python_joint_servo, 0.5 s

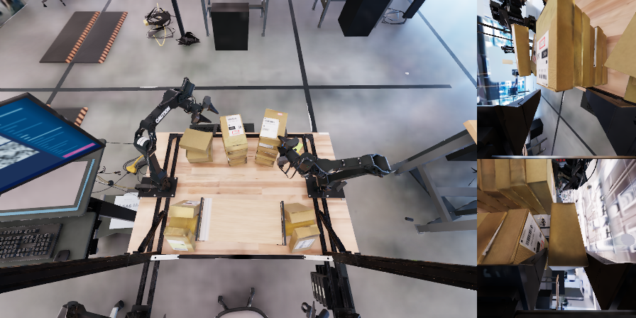R joints -1 54 33 13 57 -80, 151 -185 300, 84 53 -8, 10 0 99, 51. L joints 65 105 103 -61 50 136, 317 155 283, -9 -82 -57, -13 58 -81, 72. Camera -302 8 1051, 43 1 -90, 0 -100 -1
right.servo_j([-0.011, 0.947, 0.577, 0.227, 0.987, -1.396])
right.gripper.move(0.051)
left.servo_j([1.133, 1.839, 1.791, -1.059, 0.879, 2.374])
left.gripper.move(0.072)

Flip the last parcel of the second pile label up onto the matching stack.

right.servo_j([-0.016, 0.944, 0.551, 0.251, 0.988, -1.405])
right.gripper.move(0.034)
left.servo_j([1.130, 1.788, 1.742, -1.040, 0.843, 2.335])
left.gripper.move(0.073)
